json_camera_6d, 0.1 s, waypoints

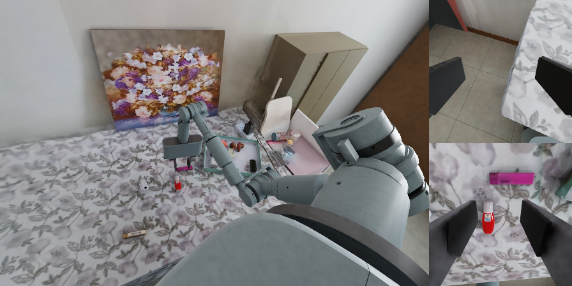R -148 104 929, -14 67 73, 95 -13 30, 53. L -715 464 462, -61 8 79, 68 -47 57, 88. Base. Head -48 52. Camera 862, 15 -66 -74
{"right": {"position": [-0.148, 0.104, 0.929], "rotation": [-0.291, -0.733, 0.615, 0.946, -0.126, 0.298], "gripper": 0.053}, "left": {"position": [-0.715, 0.464, 0.462], "rotation": [-0.420, -0.878, -0.231, 0.675, -0.472, 0.567], "gripper": 0.088}, "base": [0.000, 0.000, 0.000], "head": [-0.837, 0.906]}

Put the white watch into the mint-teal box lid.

{"right": {"position": [-0.172, 0.111, 0.919], "rotation": [-0.347, -0.726, 0.594, 0.927, -0.167, 0.337], "gripper": 0.052}, "left": {"position": [-0.715, 0.464, 0.462], "rotation": [-0.416, -0.880, -0.228, 0.680, -0.468, 0.565], "gripper": 0.088}, "base": [0.000, 0.000, 0.000], "head": [-0.836, 0.906]}
